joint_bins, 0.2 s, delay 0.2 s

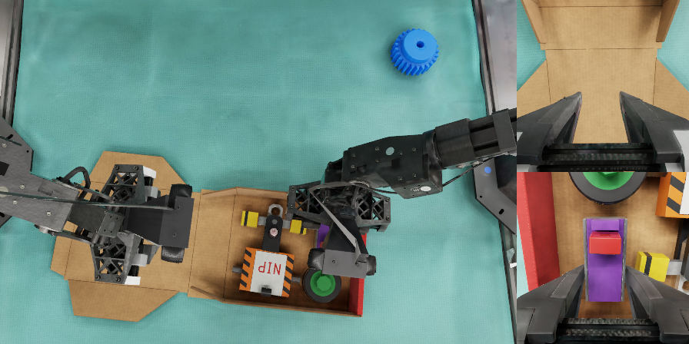R joints 6 13 31 22 44 -92, -85 -119 32, -25 4 -97, 12 99 1, 36. L joints -20 -8 40 6 40 -17, -99 146 112, -4 -31 -95, -99 11 1, 36. Camera -160 13 786, 22 -2 -98, -1 -100 2

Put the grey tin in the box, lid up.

128 128 128 128 128 128 0 128 128 128 128 128 128 139
